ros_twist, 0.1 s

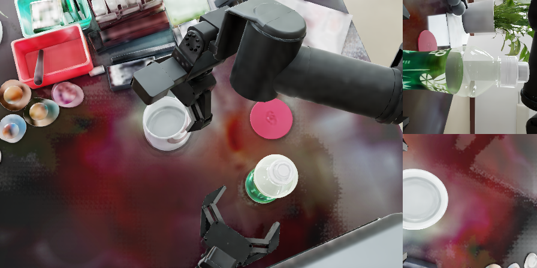R 384 28 106, -16 47 -87, 94 34 0, 107. L 175 -62 89, 57 -80 -17, -81 -58 0, 107. Camera 160 47 874, 20 -7 -98, -35 -94 0

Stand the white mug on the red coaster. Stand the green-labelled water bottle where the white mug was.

right_twist: {linear: {x: -0.009, y: 0.034, z: -0.077}, angular: {x: 0.00, y: 0.00, z: 0.00}}
right_gripper: {position: 0.107}
left_twist: {linear: {x: 0.058, y: -0.087, z: -0.021}, angular: {x: 0.00, y: 0.00, z: 0.00}}
left_gripper: {position: 0.107}
